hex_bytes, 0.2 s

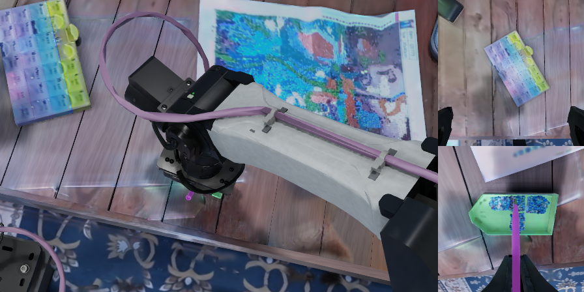R 22 653 183, -1 100 0, 93 1 -36, 6. L -280 400 350, 11 89 44, 98 -2 -21, 90. Camera 717, 7 94 33, 100 -8 0

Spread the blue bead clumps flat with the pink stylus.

8057FD804800800800FFF800800800800800800000
